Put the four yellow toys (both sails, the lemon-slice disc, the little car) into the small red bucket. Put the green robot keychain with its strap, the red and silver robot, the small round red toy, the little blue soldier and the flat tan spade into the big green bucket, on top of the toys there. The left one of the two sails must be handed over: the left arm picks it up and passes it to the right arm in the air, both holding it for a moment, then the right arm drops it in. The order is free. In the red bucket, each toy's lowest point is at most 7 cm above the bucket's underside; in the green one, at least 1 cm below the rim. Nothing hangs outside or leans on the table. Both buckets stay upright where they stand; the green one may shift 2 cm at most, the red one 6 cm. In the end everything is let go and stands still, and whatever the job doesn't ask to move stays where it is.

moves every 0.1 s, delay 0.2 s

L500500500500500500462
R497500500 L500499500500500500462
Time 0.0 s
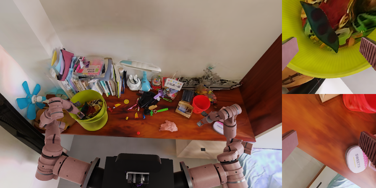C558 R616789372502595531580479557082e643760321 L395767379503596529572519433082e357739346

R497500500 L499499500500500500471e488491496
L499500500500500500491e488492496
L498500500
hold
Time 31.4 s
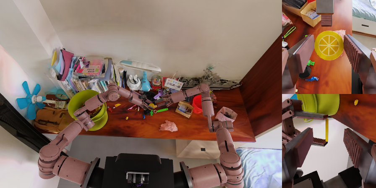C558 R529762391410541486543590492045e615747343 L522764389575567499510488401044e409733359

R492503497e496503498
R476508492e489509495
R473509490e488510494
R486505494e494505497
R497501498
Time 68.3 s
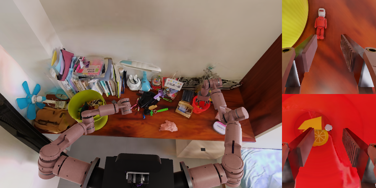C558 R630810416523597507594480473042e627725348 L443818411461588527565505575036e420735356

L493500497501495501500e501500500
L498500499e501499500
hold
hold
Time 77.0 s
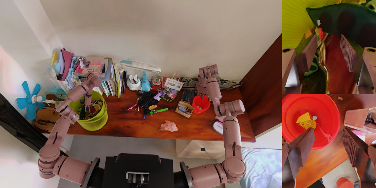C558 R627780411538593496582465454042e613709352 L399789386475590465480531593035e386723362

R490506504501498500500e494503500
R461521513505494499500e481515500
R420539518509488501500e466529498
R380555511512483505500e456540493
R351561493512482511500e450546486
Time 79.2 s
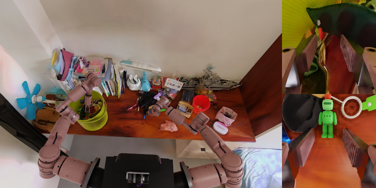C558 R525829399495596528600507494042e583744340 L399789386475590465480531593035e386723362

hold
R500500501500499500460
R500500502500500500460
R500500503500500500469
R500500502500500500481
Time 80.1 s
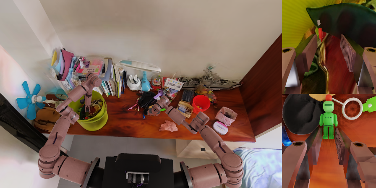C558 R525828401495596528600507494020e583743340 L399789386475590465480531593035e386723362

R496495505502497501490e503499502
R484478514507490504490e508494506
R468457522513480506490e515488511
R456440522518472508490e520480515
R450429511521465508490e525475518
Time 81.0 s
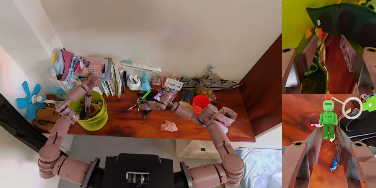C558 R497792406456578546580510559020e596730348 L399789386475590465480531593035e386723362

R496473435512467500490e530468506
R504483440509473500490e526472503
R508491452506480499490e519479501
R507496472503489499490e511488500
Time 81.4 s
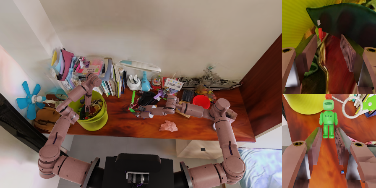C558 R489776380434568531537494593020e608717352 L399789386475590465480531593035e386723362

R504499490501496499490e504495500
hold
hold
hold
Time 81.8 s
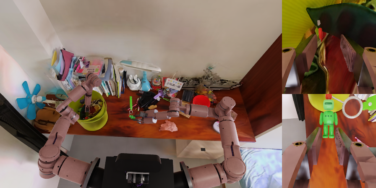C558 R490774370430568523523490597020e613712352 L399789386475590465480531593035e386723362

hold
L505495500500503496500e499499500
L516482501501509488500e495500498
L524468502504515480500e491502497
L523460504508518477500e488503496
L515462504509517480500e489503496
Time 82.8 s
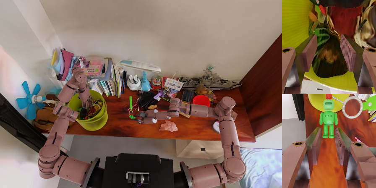C558 R490774370430568523523490597020e613712352 L409771387501597478519522596035e380724361

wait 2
L516495509506506492500e495501499
L549475526520520474500e486500496
L569450532532530465500e479500493
L554450520527524473500e483499494
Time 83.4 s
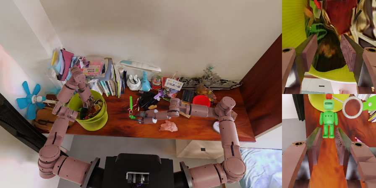C558 R490774370430568523523490597020e613712352 L416768390511598484530512595035e379724360

L522476506512510489500e492500497
L503496501502501498500
hold
hold
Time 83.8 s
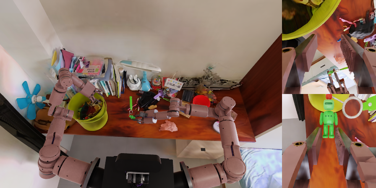C558 R490774370430568523523490597020e613712352 L434753396541591504552473581035e373724359

hold
L503502502502502500500e500502500
L511508506507506500500e500508498
L523515510513512499500e501516497
L534520510518519498500e501523494
L543521506522524497500e500527492
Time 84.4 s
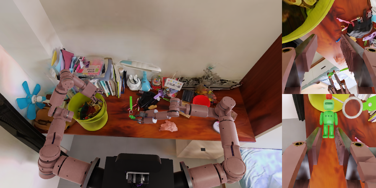C558 R490774370430568523523490597020e613712352 L437755398542590509557467575035e373727358

L551518499525527496500e500530489
L556513491526529494500e500532487
L557507482526529493500e500531486
L553500474524526492500e500528485
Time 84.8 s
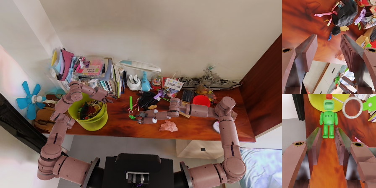C558 R490774370430568523523490597020e613712352 L457762399554581522574442534035e373738354

L546494471521522492500e500524486
L534492475516517493500e500518489
L519494483509510495500e500511493
L507498493503503498500e500504497
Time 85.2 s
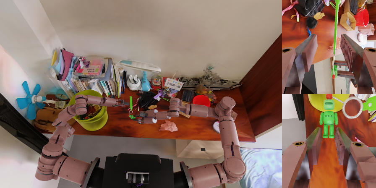C558 R490774370430568523523490597020e613712352 L478760388572565524569429484035e373748349

hold
hold
hold
hold
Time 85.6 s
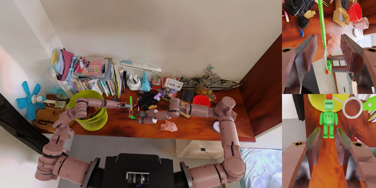C558 R490774370430568523523490597020e613712352 L481759385576561523565428476035e373751347

L504506504498499500500e504503500
L513518511496497499500e512510498
L515521511496497498500e513512496
L508512504e507507497
L502503501
hold
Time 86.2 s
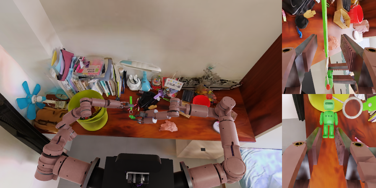C558 R490774370430568523523490597020e613712352 L486765388576561522565426481035e376754347

hold
hold
L500500500500500500464
L500500500500500500464
L500500500500500500476
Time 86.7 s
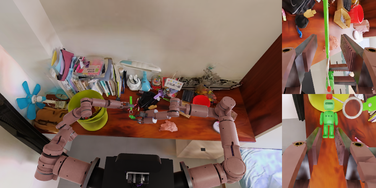C558 R490774370430568523523490597020e613712352 L486765388576561522565426482030e377754346

L500500500500500500495
hold
hold
hold
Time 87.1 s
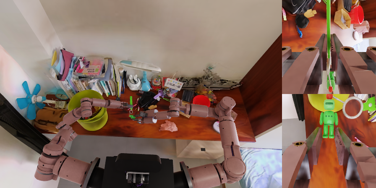C558 R490774370430568523523490597019e613712352 L486766389576561522565426483005e377754346

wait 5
R500500500500500500523
R500500500500500500523
R500499500500501500520
hold
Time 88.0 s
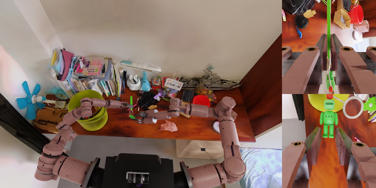C558 R490774370430568523523490597029e613712352 L486765389576561522565426481004e377754346

hold
hold
hold
L491503504498498503496e497495503
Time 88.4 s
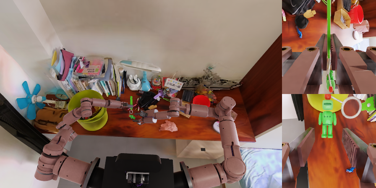C558 R490774370431568524524490597041e613712352 L486765389576561522565426482004e376753347

L467508516492492508496e490483508
L438508528486484513496e480468513
L414498533482477515496e473455514
L401482528480474514496e469447512
L401467517481473510496e469445506
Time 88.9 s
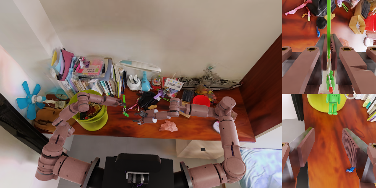C558 R490774370431568524524490597041e613712352 L468769396562575523576435505004e371745350

L413458506484474506496e472450500
L434460497488480503496e478460497
L461472495493488501496e487475497
L485488498498495500496e495490499
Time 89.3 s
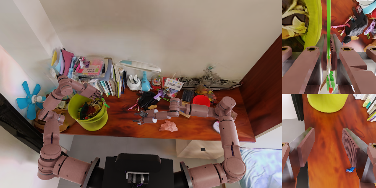C558 R490774370431568524524490597041e613712352 L430757403541589520574454549004e360725353

L498497501
hold
hold
hold
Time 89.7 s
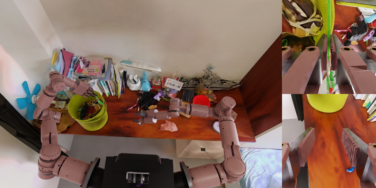C558 R490774370431568524524490597041e613712352 L422752403539590520570457557004e356720352

L472519494492494504496e491499494
L422549478477482511496e474499482
L412551471475479512496e472498479
L455524483488489506496e485499488
L491505496498497501496
L500500500
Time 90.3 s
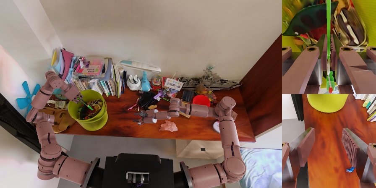C558 R490774370431568524524490597041e613712352 L398767396525597503561482577004e349719347

hold
hold
L501516504e502507500
L503550509499501501496e504525497
L502576507499501503496e505537494
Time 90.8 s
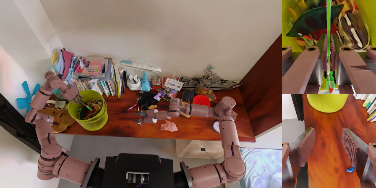C558 R490774370431568524524490597041e613712352 L396768395524597502559484579004e348719347

L501565501499501502496e503532492
L500530497e502515496
L499506499
L500500500
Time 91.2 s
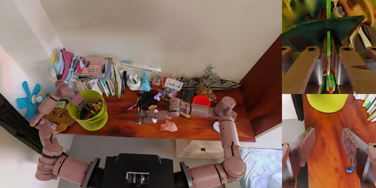C558 R490774370431568524524490597041e613712352 L397792398522598501561485578004e349731344

hold
hold
L499500500500500500518
L500500500500500500518
L500500500500500500515
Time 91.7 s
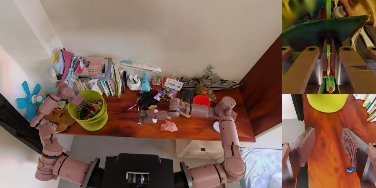C558 R490774370431568524524490597041e613712352 L397793398522598501561485578004e349732344

hold
hold
hold
hold
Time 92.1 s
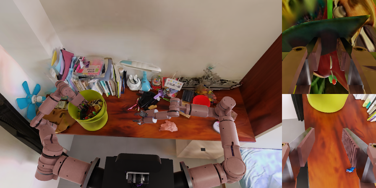C558 R490774370431568524524490597041e613712352 L397793398522597501561485578021e349732344

R499504508498503499500e497506500
R499516527493512497500e486518499
R503532542486523493500e474530497
R512548540479530490500e466538494
R519558523474531489500e465539490
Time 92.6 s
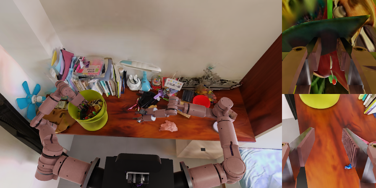C558 R491779378437573528536496593041e609717351 L397793398522597501561485578021e349732344

R522556504475526489500e470533488
R516538494483516493500e481521491
R506515495493506498500e493509496
R501503499
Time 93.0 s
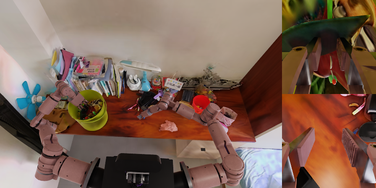C558 R500801386459589521571516569041e597730349 L397793398522597501561485578021e349732344

hold
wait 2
R500501503499502499500e496500499
R501505512499507498500e488499498
R502511520498513496500e479499495
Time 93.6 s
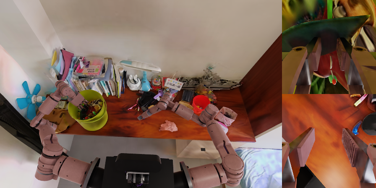C558 R501803385461590519573518566041e594732348 L397793398522597501561485578021e349732344

R505517521496517493500e470499492
R508521515495518492500e466498490
R512524506494518491500e467497489
R514523499494516491500e470497488
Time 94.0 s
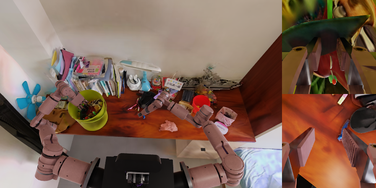C558 R504809393472594522586514548041e585732346 L397793398522597501561485578021e349732344

R512519493495512492500e476497489
R507512493496507495500e485498493
R502505496498502498500e494499497
hold
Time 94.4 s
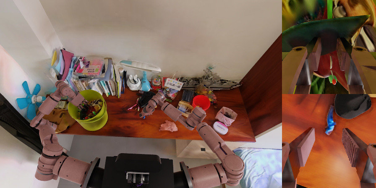C558 R510818392488598518596507528041e574731342 L397793398522597501561485578021e349732344

hold
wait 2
R499510500500499500500e498503498
R497529501500495500500e492507492
R498533498500494500500e490508491
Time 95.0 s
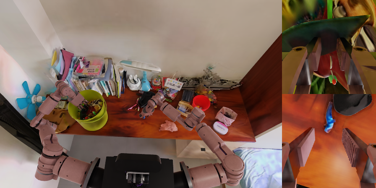C558 R510819392489598517596506527041e572731341 L397793398522597501561485578021e349732344

R499518496e496504496
R500504499
hold
hold
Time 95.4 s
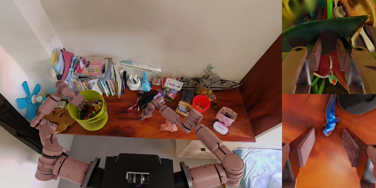C558 R509828392488598516594506532041e570733339 L397793398522597501561485578021e349732344

hold
R500500500500500500495
R499499501500500500495
R499499501500500500491
R499499501500500500491
R500500500500500500491
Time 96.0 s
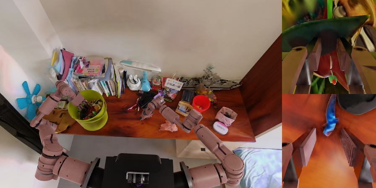C558 R509828392488598516594506532036e569732339 L397793398522597501561485578021e349732344

R500500500500500500491
R500500500500500500491
R500500500500500500491
R500500500500500500491
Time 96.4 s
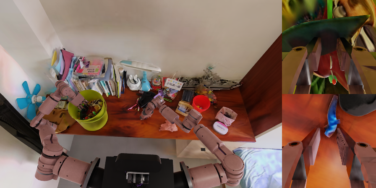C558 R509828392488598516594506532023e569732339 L397793398522597501561485578021e349732344

R500500500500500500491
R501500500500500500493
R500500500500500500495
hold
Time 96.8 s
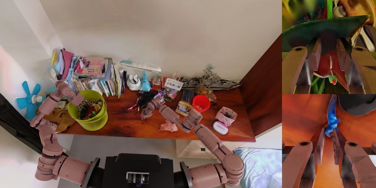C558 R509828392488598516594506532012e569732339 L397793398522597501561485578021e349732344

hold
R500500500500500500505
hold
R499498503501499500500e502501501
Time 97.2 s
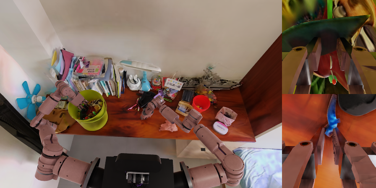C558 R509828392488598516594506532012e569732339 L397793398522597501561485578021e349732344

R496492510505496501500e507503503
R492485515510492502500e514505506
R491481516513488501500e518506508
R488480511514485501500e519506507
